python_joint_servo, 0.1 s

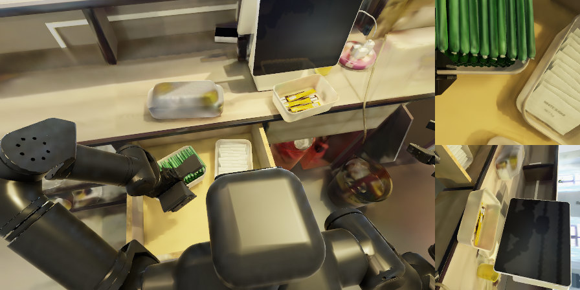R joints 26 -40 -84 -123 -29 60 86, 260 -529 201, 83 48 -29, 50 -86 2, 105. L joints 46 148 19 -138 103 15 15, 322 141 -95, 23 -27 -93, -91 -41 -11, 4. Camera 5 69 745, 49 -9 -87, -17 -98 0
right.servo_j([0.457, -0.693, -1.466, -2.152, -0.511, 1.049, 1.509])
right.gripper.move(0.105)
left.servo_j([0.810, 2.589, 0.326, -2.407, 1.800, 0.263, 0.266])
left.gripper.move(0.004)

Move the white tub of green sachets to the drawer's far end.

left.servo_j([0.794, 2.580, 0.294, -2.364, 1.654, 0.268, 0.137])
left.gripper.move(0.000)
